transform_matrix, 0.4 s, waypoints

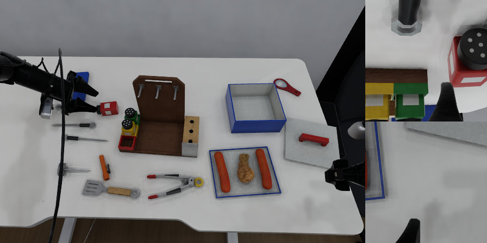R 204 -352 155, 33 0 -94, -1 -100 0, 87. L 466 270 57, 12 -70 -70, 99 16 1, 53. Camera 9 -10 634, 56 1 -83, 2 -100 0
right matrix: 0.943 -0.014 0.333 0.204 -0.015 -1.000 -0.001 -0.352 0.333 -0.004 -0.943 0.155; gripper: 0.087
left matrix: -0.104 0.987 0.125 0.466 0.697 0.162 -0.699 0.270 -0.710 0.014 -0.704 0.057; gripper: 0.053

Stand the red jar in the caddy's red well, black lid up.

right matrix: 0.943 -0.013 0.333 0.204 -0.014 -1.000 -0.001 -0.352 0.333 -0.004 -0.943 0.155; gripper: 0.088
left matrix: -0.123 0.985 0.125 0.467 0.699 0.175 -0.693 0.249 -0.704 0.002 -0.710 0.027; gripper: 0.054
